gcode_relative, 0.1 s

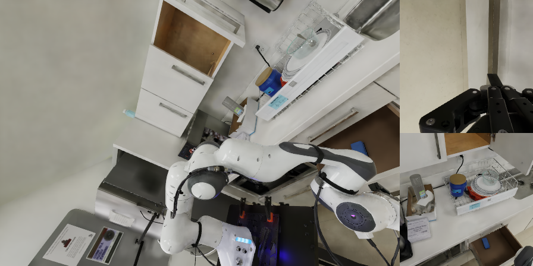R 281 -433 -220, 44 14 -89, 87 20 46, 0. Camera -12 -768 574, 50 85 -16, 30 -35 -89

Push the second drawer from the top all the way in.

G91 G1 X4.9 Y1.8 Z-8.6
